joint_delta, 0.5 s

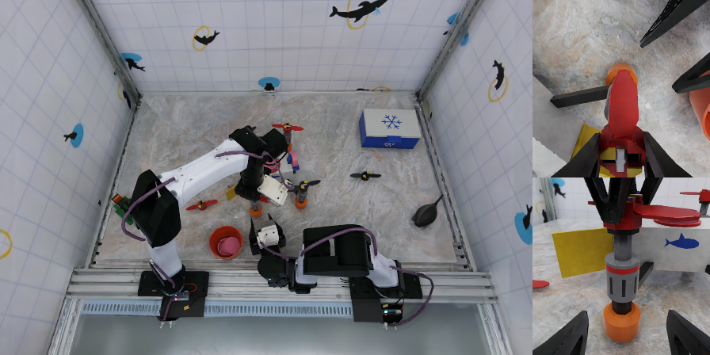R joints 88 124 36 75 71 11, 175 52 74, 96 28 -6, 28 -96 2, 52. L joints -47 103 89 -77 -1 68, 229 70 138, 1 1 -100, -92 40 0, 27. Camera -172 14 950, 49 2 -87, 1 -100 -2

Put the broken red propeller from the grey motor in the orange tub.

R453516536505447473501 L500501501499500436473
